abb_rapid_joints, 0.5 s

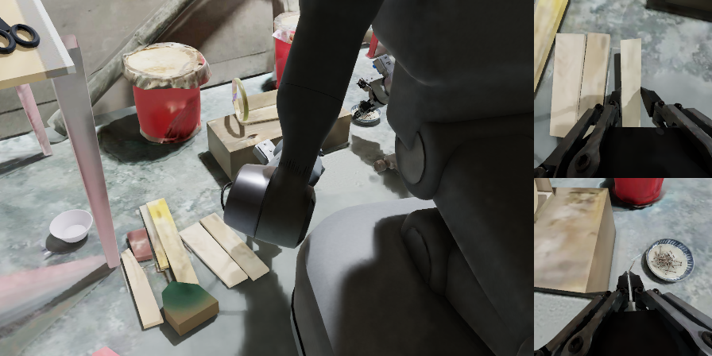R joints -35 76 -11 52 25 -30 -5, 617 -93 59, 54 26 -80, 44 -90 0, 5. L joints 94 -67 -16 -101 -61 19 -48, 243 300 41, 36 22 -91, 52 -85 0, 32. Camera -648 467 921, 75 -16 -64, -21 -98 0
T_ROB_R: MoveAbsJ [-35.2,75.8,-10.9,51.9,25.3,-30.1,-4.9], vmax, fine, tool0;
T_ROB_R: g_MoveTo 4.6;
T_ROB_L: MoveAbsJ [94.0,-66.7,-15.6,-101.3,-60.6,18.9,-48.3], vmax, fine, tool0;
T_ROB_L: g_MoveTo 32.2;

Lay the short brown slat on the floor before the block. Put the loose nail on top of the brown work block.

T_ROB_R: MoveAbsJ [-35.7,70.9,-12.7,64.2,32.2,-36.3,0.1], vmax, fine, tool0;
T_ROB_R: g_MoveTo 0.0;
T_ROB_L: MoveAbsJ [93.5,-65.2,-14.5,-104.5,-60.5,22.2,-49.3], vmax, fine, tool0;
T_ROB_L: g_MoveTo 0.0;
